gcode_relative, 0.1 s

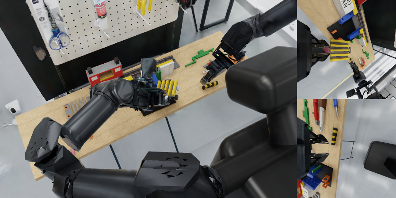R 448 -216 176, 17 26 -95, -27 94 21, 33. L 392 31 251, 17 -56 -81, -60 -71 36, 20. Camera -75 335 1080, 50 -26 -83, -45 -89 0

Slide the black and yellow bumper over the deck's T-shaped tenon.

T1 G91 G1 X-0.9 Y-5.0 Z-3.8 A-2.0 B1.7 C-3.1 S33.6
T2 G91 G1 X-0.6 Y2.5 Z1.0 A3.4 B-1.1 C-1.9 S0.0
